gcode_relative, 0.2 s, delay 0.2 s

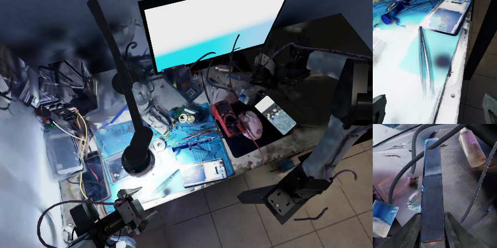R 391 -485 63, 58 45 -68, 58 -81 -4, 20. L 273 115 31, -2 -90 -44, -100 3 -1, 88. Camera 183 14 762, 29 -22 -93, -61 -80 0

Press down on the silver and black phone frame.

T1 G91 G1 X5.3 Y4.0 Z-9.6 A0.1 B0.0 C0.1 S0.0
T2 G91 G1 X1.3 Y-0.1 Z0.1 A0.1 B-0.1 C0.4 S89.6
